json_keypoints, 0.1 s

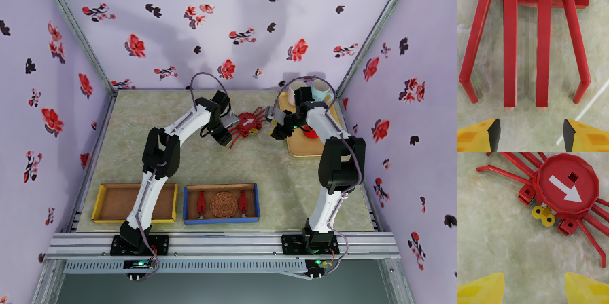R 433 -195 117, 29 51 -81, 95 -28 16, 45. L 436 15 44, 11 -25 -96, -80 -60 6, 48. Camera -174 2 949, 51 -1 -86, -1 -100 1
{"right": {"points": [398.3, -256.6, 213.9, 402.2, -185.8, 111.8, 463.3, -203.9, 122.1]}, "left": {"points": [422.7, 44.3, 159.4, 409.5, -5.6, 45.9, 463.4, 35.1, 42.0]}}

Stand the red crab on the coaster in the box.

{"right": {"points": [388.2, -267.7, 208.4, 364.7, -205.5, 103.5, 428.6, -209.5, 106.4]}, "left": {"points": [422.0, 45.3, 186.0, 416.0, -9.0, 73.9, 470.2, 31.4, 71.9]}}
